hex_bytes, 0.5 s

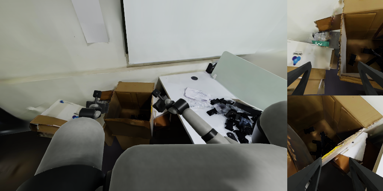R 80 557 471, -44 69 57, 68 -16 71, 54. L -316 553 458, -13 65 75, 98 19 0, 89. Base. Camera 702, -1 71 71, 100 2 0

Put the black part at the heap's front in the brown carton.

52D8E35E694C6D95BB631800800800800800800024800800800
